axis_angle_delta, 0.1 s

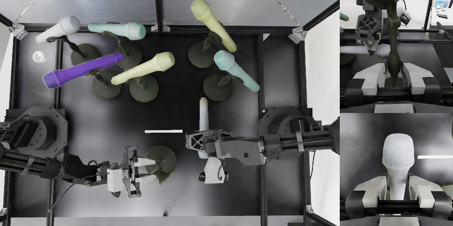R -14 -145 112, 12 6 -99, -3 100 5, 34. L -109 6 192, 8 -98 -18, -100 -8 -2, 24. Camera 4 -14 927, 8 -1 -100, 0 -100 1

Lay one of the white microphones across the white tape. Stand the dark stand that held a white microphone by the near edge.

right position: -0.2 3.9 0.1; rotation: -0.95 -0.03 -0.32 1.0; gripper: 0.0
left position: -3.5 0.2 0.7; rotation: -0.47 0.10 -0.88 5.3; gripper: 0.0
